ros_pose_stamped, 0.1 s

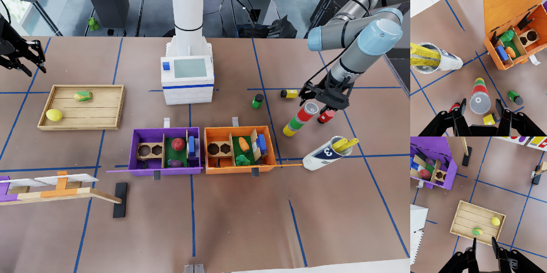R 350 -508 296, 1 -1 -100, 32 -95 1, 40. L 470 456 205, 1 0 -100, -52 -85 0, 75. Camera 850 -8 793, -43 7 -90, 7 100 5
right_pose: {position: {x: 0.3495, y: -0.5083, z: 0.2955}, orientation: {x: 0.987, y: 0.163, z: 0.002, w: 0.003}}
right_gripper: {position: 0.0402}
left_pose: {position: {x: 0.4697, y: 0.4557, z: 0.2050}, orientation: {x: -0.963, y: 0.270, z: -0.004, w: 0.001}}
left_gripper: {position: 0.0751}

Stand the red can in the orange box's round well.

right_pose: {position: {x: 0.3495, y: -0.5083, z: 0.2955}, orientation: {x: 0.987, y: 0.163, z: 0.002, w: 0.002}}
left_pose: {position: {x: 0.4691, y: 0.4577, z: 0.1911}, orientation: {x: -0.963, y: 0.269, z: -0.003, w: 0.002}}
left_gripper: {position: 0.0710}
